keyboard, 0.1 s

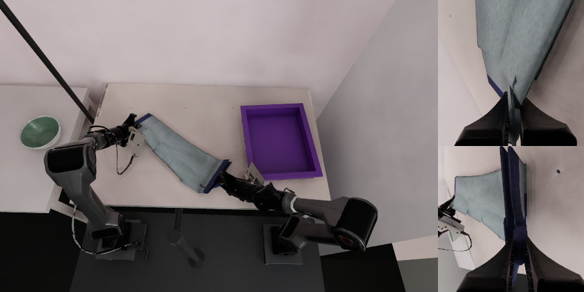R 25 863 302, -58 68 46, 55 73 -41, 12. L -332 898 558, 24 71 66, -40 69 -60, 12. Camera 936, 2 89 46, 100 -2 0

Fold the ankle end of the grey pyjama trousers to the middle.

R> x12 L> x12
